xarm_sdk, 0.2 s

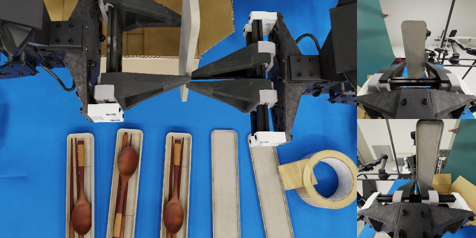R -10 -16 321, -2 100 -1, 100 2 0, 2. L 14 6 350, 3 -100 0, -100 -3 -1, 60. Camera -135 12 681, 21 -2 -98, 1 -100 2
right.set_servo_cartesian([-10.4, -15.6, 321.2, 155.0, -89.5, 116.3])
right.set_gripper_position(26)
left.set_servo_cartesian([14.3, 6.5, 350.0, -117.2, -89.5, -151.2])
left.set_gripper_position(843)

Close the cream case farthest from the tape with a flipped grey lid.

right.set_servo_cartesian([-10.2, -15.7, 321.4, 153.9, -89.5, 117.4])
right.set_gripper_position(0)
left.set_servo_cartesian([16.2, 5.3, 352.2, -57.9, -89.4, -210.5])
left.set_gripper_position(850)
